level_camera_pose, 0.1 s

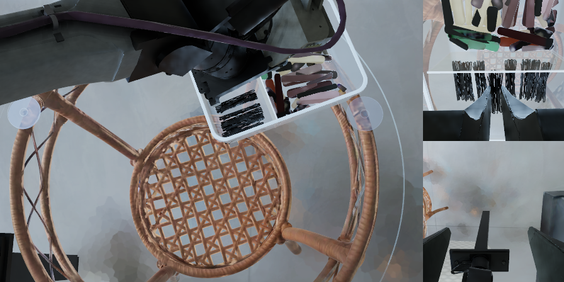R 416 378 253, 1 87 50, 100 -1 -1, 87. L -30 656 224, 36 92 15, 34 2 -94, 10. Camera 700, -9 97 22, 100 9 0
R604594313501587550600499499087 L492664306536592515534502406010

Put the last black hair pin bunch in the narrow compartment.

L493665306536592516533504406000
